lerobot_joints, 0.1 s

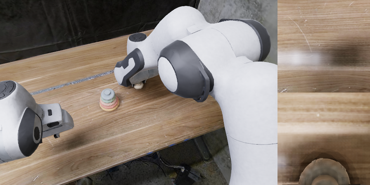R joints 6 43 -1 -106 1 149 49, 630 -200 30, 0 -1 -100, 0 -100 1, 45. L joints 0 0 -6 -153 0 153 39, 419 208 161, 1 0 -100, 0 -100 0, 44. Camera 71 6 796, 54 -20 -82, -35 -94 0
{"right_j1.pos": 6.0, "right_j2.pos": 43.2, "right_j3.pos": -1.2, "right_j4.pos": -106.2, "right_j5.pos": 1.2, "right_j6.pos": 149.4, "right_j7.pos": 48.9, "right_grip.pos": 58, "left_j1.pos": -0.1, "left_j2.pos": -0.3, "left_j3.pos": -5.7, "left_j4.pos": -152.7, "left_j5.pos": 0.3, "left_j6.pos": 152.6, "left_j7.pos": 38.9, "left_grip.pos": 57}

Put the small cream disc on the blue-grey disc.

{"right_j1.pos": 6.0, "right_j2.pos": 43.2, "right_j3.pos": -1.2, "right_j4.pos": -106.2, "right_j5.pos": 1.2, "right_j6.pos": 149.4, "right_j7.pos": 48.9, "right_grip.pos": 25, "left_j1.pos": -0.1, "left_j2.pos": -0.3, "left_j3.pos": -5.7, "left_j4.pos": -152.7, "left_j5.pos": 0.3, "left_j6.pos": 152.6, "left_j7.pos": 38.9, "left_grip.pos": 59}
